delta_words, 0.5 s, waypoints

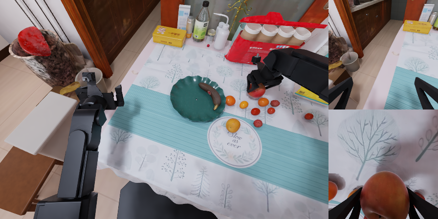R 409 516 404, 2 100 -3, 99 -2 16, 64. L -213 428 341, -1 34 94, 100 0 1, 99. Base. Camera 568, 0 87 50, 100 0 0

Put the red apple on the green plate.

R left 76 up 48 away 8 tipaway 1 ccw 18 tipleft 1 close 7 L right 0 close 1
